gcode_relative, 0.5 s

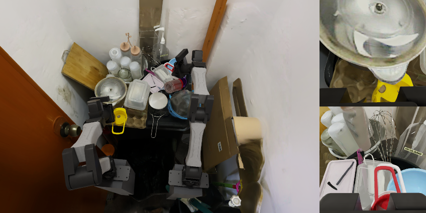R 585 -91 167, 41 76 -50, 86 -51 -8, 8. L 287 244 105, 71 -3 -71, 11 -98 15, 26. Camera -130 -50 992, 50 3 -87, 8 -100 2

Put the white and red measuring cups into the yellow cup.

T1 G91 G1 X-0.4 Y0.7 Z0.4 A-0.3 B0.0 C0.1 S0.0
T2 G91 G1 X0.0 Y0.0 Z0.0 A0.0 B0.0 C0.0 S25.3
